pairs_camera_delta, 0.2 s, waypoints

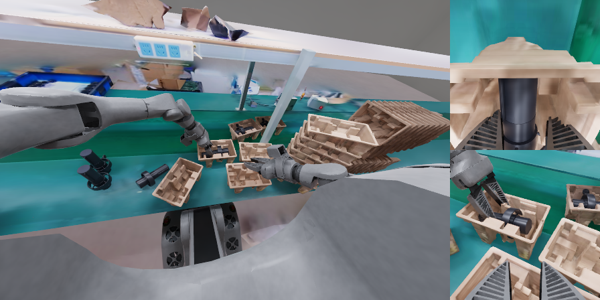R 122 59 644, -51 -7 86, 81 -38 45, 39. L -71 10 796, 38 51 77, -19 -77 61, 57. Base. Head -14 51. Camera 704, 12 -64 -76

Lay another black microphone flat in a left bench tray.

R: position x=+0 y=+0 z=+0 rotation rx=+0.0 ry=+0.1 rz=+0.0 grip=-1 | L: position x=+0 y=+0 z=+0 grip=+9 | base forward=+0 left=+0 turn_left=+0.0
